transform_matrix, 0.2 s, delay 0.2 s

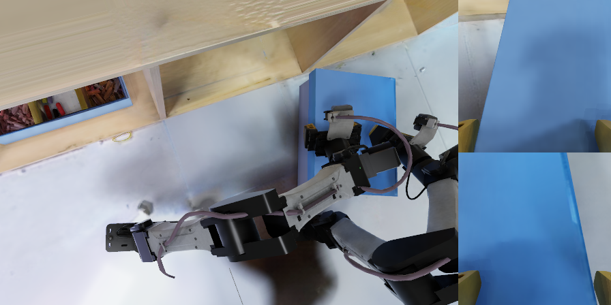R 264 -411 100, 72 9 -68, -14 -95 -27, 76. L 277 -238 98, 71 -16 -68, 5 -96 28, 77. Camera 137 154 784, 10 -18 -98, -2 -98 18
right matrix: 0.675 -0.143 0.724 0.264 -0.294 -0.952 0.085 -0.411 0.677 -0.270 -0.685 0.100; gripper: 0.076
left matrix: 0.701 0.049 0.711 0.277 0.229 -0.960 -0.160 -0.238 0.675 0.275 -0.685 0.098; gripper: 0.077

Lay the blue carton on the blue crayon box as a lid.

right matrix: 0.687 -0.116 0.717 0.263 -0.314 -0.937 0.150 -0.403 0.655 -0.328 -0.680 0.095
left matrix: 0.714 0.019 0.700 0.269 0.215 -0.957 -0.193 -0.240 0.666 0.289 -0.688 0.090; gripper: 0.076
